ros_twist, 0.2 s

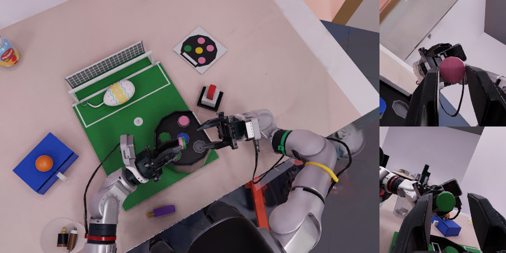R 261 -101 200, 12 90 41, 87 -30 40, 36. L 279 -42 188, -1 -95 33, -68 24 69, 26. Camera 93 36 915, 27 -17 -95, -52 -85 0

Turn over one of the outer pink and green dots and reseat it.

right_twist: {linear: {x: 0.013, y: 0.024, z: -0.040}, angular: {x: 0.07, y: 0.01, z: -0.02}}
right_gripper: {position: 0.038}
left_twist: {linear: {x: 0.001, y: -0.002, z: 0.000}, angular: {x: 0.00, y: 0.00, z: 0.00}}
left_gripper: {position: 0.000}
